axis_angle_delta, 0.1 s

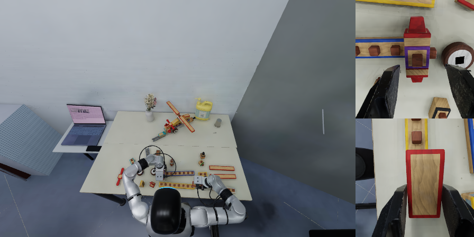R 198 -172 55, 4 49 -87, 100 -6 1, 31. L 278 89 79, -2 0 -100, -5 100 0, 50. Camera -57 -44 1066, 65 2 -76, 3 -100 -1

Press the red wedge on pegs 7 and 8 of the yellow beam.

right position: -0.2 2.5 0.4; rotation: -0.40 0.84 0.38 1.2; gripper: 0.0
left position: 0.0 0.0 0.0; gripper: 4.8
